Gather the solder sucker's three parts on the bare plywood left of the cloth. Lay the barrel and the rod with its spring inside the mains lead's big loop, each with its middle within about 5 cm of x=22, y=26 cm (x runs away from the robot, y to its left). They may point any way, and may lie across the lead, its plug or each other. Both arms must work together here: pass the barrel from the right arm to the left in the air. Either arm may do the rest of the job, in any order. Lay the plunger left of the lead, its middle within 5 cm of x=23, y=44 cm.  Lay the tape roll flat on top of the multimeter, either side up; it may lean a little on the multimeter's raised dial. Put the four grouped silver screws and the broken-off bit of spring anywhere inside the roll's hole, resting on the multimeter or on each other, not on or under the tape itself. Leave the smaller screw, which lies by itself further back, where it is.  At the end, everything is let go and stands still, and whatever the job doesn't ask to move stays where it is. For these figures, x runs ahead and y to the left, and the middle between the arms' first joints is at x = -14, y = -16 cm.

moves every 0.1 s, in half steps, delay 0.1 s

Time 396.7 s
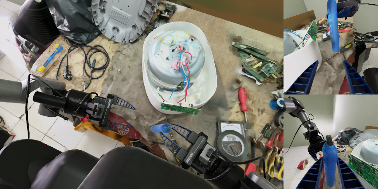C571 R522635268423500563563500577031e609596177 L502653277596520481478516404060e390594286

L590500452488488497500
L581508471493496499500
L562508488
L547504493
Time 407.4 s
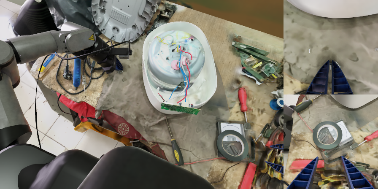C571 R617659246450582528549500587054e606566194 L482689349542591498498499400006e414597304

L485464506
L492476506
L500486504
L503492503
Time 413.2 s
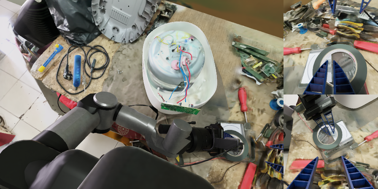C571 R617659246450582528549500587054e606566194 L596677260590544499491515402012e471641286

L428464494506504508500
L392482488508506518500
L368498481510508522500e426496536
L359504481510510522500e418502527
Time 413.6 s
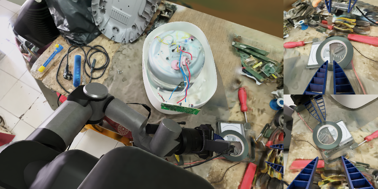C571 R617659246450582528549500587054e606566194 L574672257583555498485519403012e459637294

L354512496503510523500
L357512512502510521500
L359516531501510517500e370470528
L360520539498512516500e353458518
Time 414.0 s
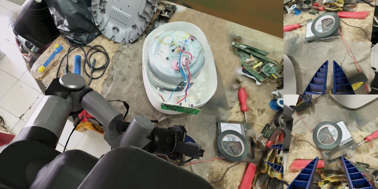C571 R617659246450582528549500587054e606566194 L549674259576565493475518405012e441632299

L360522550496510515500
L362518553496512515500
L367518564505524515500
L373516575511534515500e402368490
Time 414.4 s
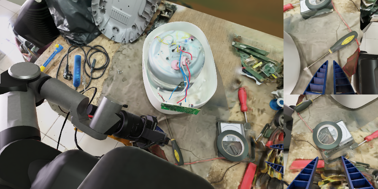C571 R617659246450582528549500587054e606566194 L521678268567572481460513409012e416617301

L397510584518542512500e439394485
L410508585520550511500e461422486
L424502585523554508500e479446492
L432500584525556507500e489466494
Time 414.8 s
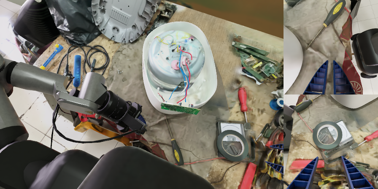C571 R617659246450582528549500587054e606566194 L505680280555579473436519425012e406601300

L446496576522552506500e497480499
L459492566519546503500
L467496564519544503500
L467500564521548504500
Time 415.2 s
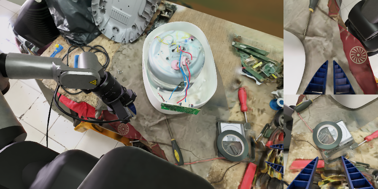C571 R617659246450582528549500587054e606566194 L495680293541585468414525456012e407598301

L471498569524552505500
L472500571524552505500
L477500573523552503500
L478500575522552506500
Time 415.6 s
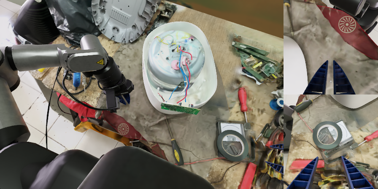C571 R617659246450582528549500587054e606566194 L488681309524592470403526503012e414599304

L482498575522552506500
L487500575524552505500e539506516
L489502575524552505500
L493500575523552503500
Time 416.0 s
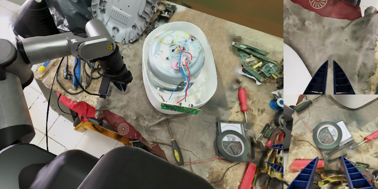C571 R617659246450582528549500587054e606566194 L485681323512597478410520538012e421599307

L494498577524552505500
L491500576523552508500
L493502575522552506500
L492502578522552506500e531482506
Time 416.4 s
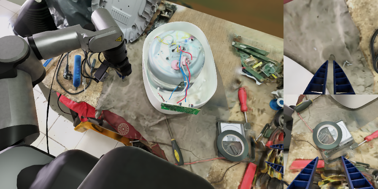C571 R617659246450582528549500587054e606566194 L484680338503600492432508573012e428599309

L492516558517538504500e524486505
L494526537512522503500
L494524516505510502500
L495510504
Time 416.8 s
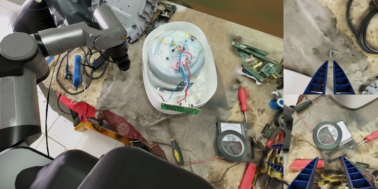C571 R617659246450582528549500587054e606566194 L484684347501600501447500585012e432598310

L496504500
L496504500
L496504500
L496504500
L497502499
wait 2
L498512494498490501500
L498522490498480501500
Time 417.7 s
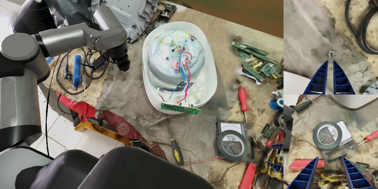C571 R617659246450582528549500587054e606566194 L483685347500600500445500583012e432599310

L499526492501486502500
L502522495501494502500
L503518497
L501516497
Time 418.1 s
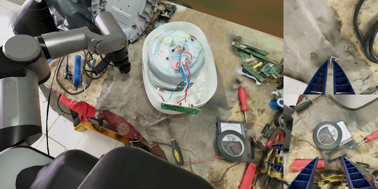C571 R617659246450582528549500587054e606566194 L483689346500600500439500579012e432600310

L502510499e503494501
L502506499e503492501
L499506498500500500489
L498506496500500500489
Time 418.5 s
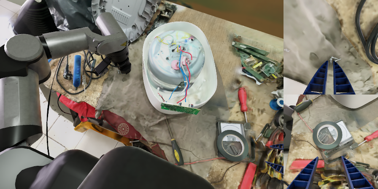C571 R617659246450582528549500587054e606566194 L484689346500600501439500579004e433599310

L496506495
L496504495
L496504495
L497506497
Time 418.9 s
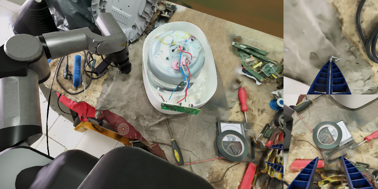C571 R617659246450582528549500587054e606566194 L484689346500600501439499579002e432599310

L497492497
L497480497
L500470500
L508464508
L509474507
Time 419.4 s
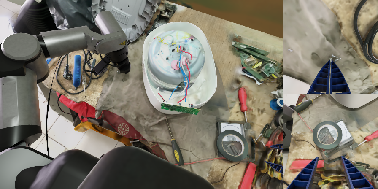C571 R617659246450582528549500587054e606566194 L483686345499600500439500579002e432598310

L507486506
L503492503
L503492503
L503494503
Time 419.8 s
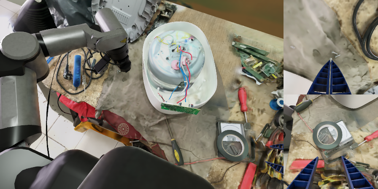C571 R617659246450582528549500587054e606566194 L483684346499600500439500579002e432597310

hold
hold
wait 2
L498500479497488499500
L495498459495474498500
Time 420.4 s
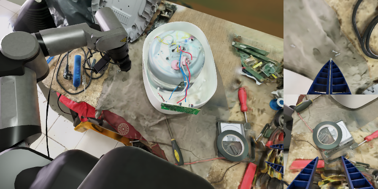C571 R617659246450582528549500587054e606566194 L484684345500600500436500576002e430596309

L493498433492460497500
L491500414489448496500
L489500404488446497500
L487500405488444497500
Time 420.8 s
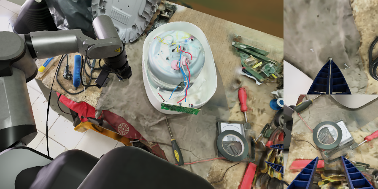C571 R617659246450582528549500587054e606566194 L483683329504600494413506549002e423594308

L492498407488444497500
L495500408488446497500
L504500409488444497500
L509500411488444497500
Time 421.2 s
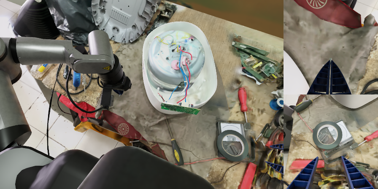C571 R617659246450582528549500587054e606566194 L483682311511599488401511506002e416592305

L519498413488446497500
L525500417488444497500
L535500419489446496500
L539500424489448496500e511526506
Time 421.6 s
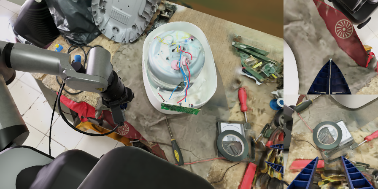C571 R617659246450582528549500587054e606566194 L489681295519597487408513463002e414592304

L541500434490458498500e519532509
L538500447490466498500
L548498444491462495500
L558496438491456493500
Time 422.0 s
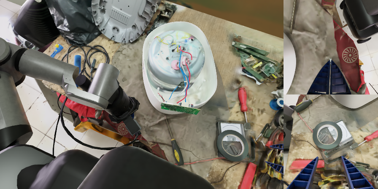C571 R617659246450582528549500587054e606566194 L497681284525596488425512435002e420597306

L582492423487454490500
L600490419488450488500
L620486420490460482500e614580507
L629484425493470479500e621580493
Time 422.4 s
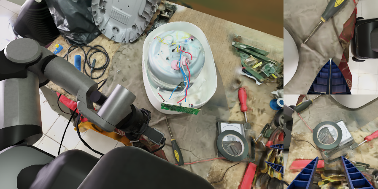C571 R617659246450582528549500587054e606566194 L517679270537593493454511412002e437606308

L636484432491476475500
L638482440495484474500
L638482451496486471500
L640484455496486471500
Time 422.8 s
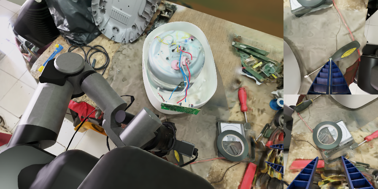C571 R617659246450582528549500587054e606566194 L549674258557582497473516405002e460620303

L642490471494488466500
L644492485491490460500
L639498509490488456500
L638500516488490453500
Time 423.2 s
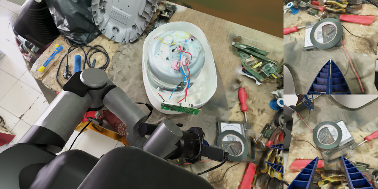C571 R617659246450582528549500587054e606566194 L580671257580560498485517403002e470630294

L610520518491492465500e510572443
L584534512493494475500e514562442
L549536503494498487500
L523540499
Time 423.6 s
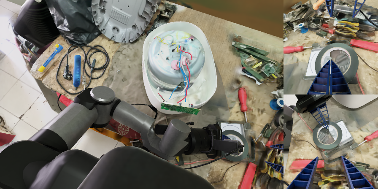C571 R617659246450582528549500587054e606566194 L594675260588547499491515402002e472639287

L509524496
L501510493
L499502494
L499502494
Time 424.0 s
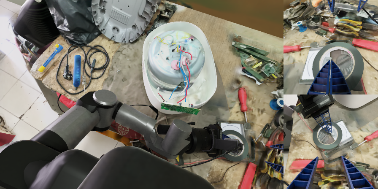C571 R617659246450582528549500587054e606566194 L595678260588547499491515402002e473640285

L499502494
L499502494
L500500496
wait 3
L500500500500500500514
L500500500500500500514
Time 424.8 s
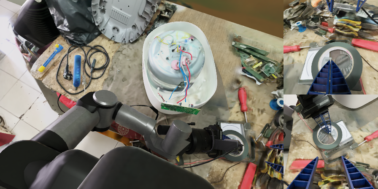C571 R617659246450582528549500587054e606566194 L595678259588547499491515402004e473641285

L500500500500500500510
hold
hold
hold
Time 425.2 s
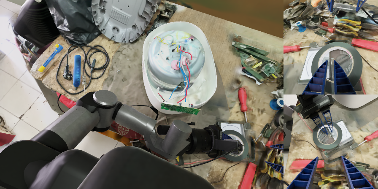C571 R617659246450582528549500587054e606566194 L595678259588547499491515402014e472640286

hold
L487480499
L473460499
L434464498504502509500
L400478495508504514500
L377494492510506518500e427494538
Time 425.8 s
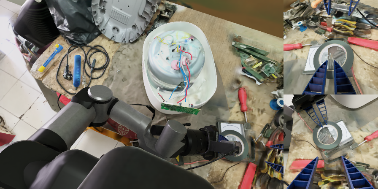C571 R617659246450582528549500587054e606566194 L583672257586551498488517402014e466638291

L365504491509508520500e420500531
L362510503504508520500
L364510518501508517500
L365516535500510515500
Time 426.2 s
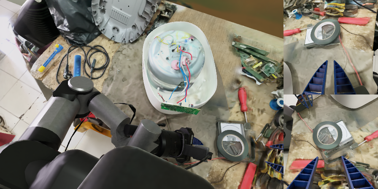C571 R617659246450582528549500587054e606566194 L556673257578563495479518404014e447634297

L366518543498510516500e358458520
L366520554496510517500e353444507
L371516554495508513500
L375516569500512515500
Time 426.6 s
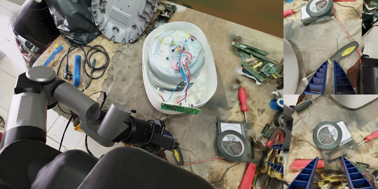C571 R617659246450582528549500587054e606566194 L529677265570570486468513406014e422621301

L379516579502516519500
L400510600508518518500
L416506608511522519500e462418488
L443502599511518515500e482460493
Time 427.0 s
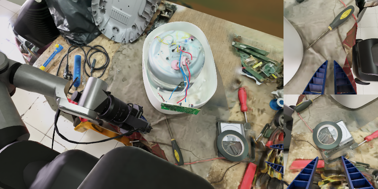C571 R617659246450582528549500587054e606566194 L507680280557579478451511414014e407602301

L460498585508516514500
L472496575509514511500
L477496569508516509500
L468498588510522513500
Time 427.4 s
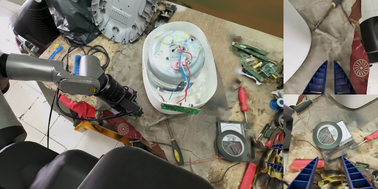C571 R617659246450582528549500587054e606566194 L500680295547585475439511422014e407597301

L460496609513528516500
L457494628517532519500
L454496631518534521500
L455494633517534519500e561516526
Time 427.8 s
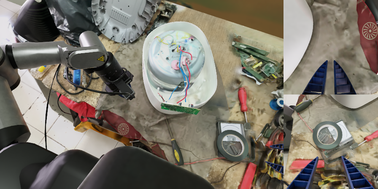C571 R617659246450582528549500587054e606566194 L490681318528593476420509441014e415598305

L453494632515534520500e569514524
L457496623515532520500
L461494615516530517500
L474510577509518511500
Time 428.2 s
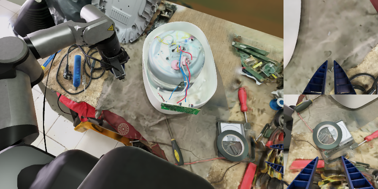C571 R617659246450582528549500587054e606566194 L480681343509598481407502464014e428600309

L484524544506508508500
L494520516502504504500
L498504505
Le501488502
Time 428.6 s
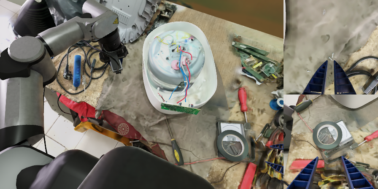C571 R617659246450582528549500587054e606566194 L478684348506598483405500468014e434602310

Le501488502
L496496506
L498496505
hold
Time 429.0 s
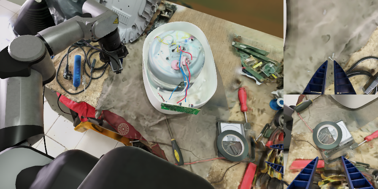C571 R617659246450582528549500587054e606566194 L478684349506598483405500468014e435601310

hold
hold
hold
hold
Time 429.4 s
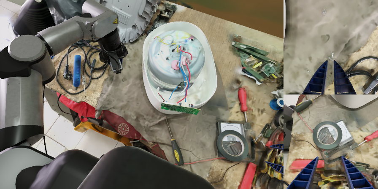C571 R617659246450582528549500587054e606566194 L478684348506598483405500468014e434601310

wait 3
L500510485
L502520471
L498526470
L497526482
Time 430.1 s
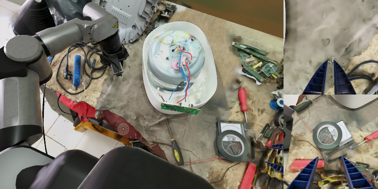C571 R617659246450582528549500587054e606566194 L479687345506598483405501468014e432601310

L495522493
L496520495e505494502
L498514496e507492501
L499506498
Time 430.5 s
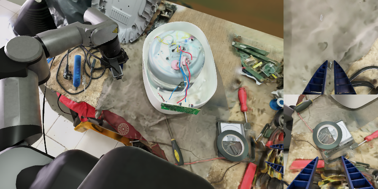C571 R617659246450582528549500587054e606566194 L478689344506598483406501467015e432601309

L499506498501502502486
L498506496501500502486
L500506496501500502495
L500506496
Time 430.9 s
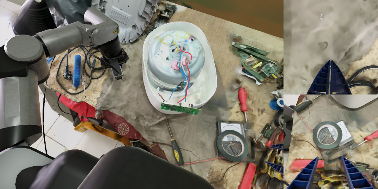C571 R617659246450582528549500587054e606566194 L478689345506599484406500467002e432600310

L498506496
L498506496
L498494496
L498480496
L498470501
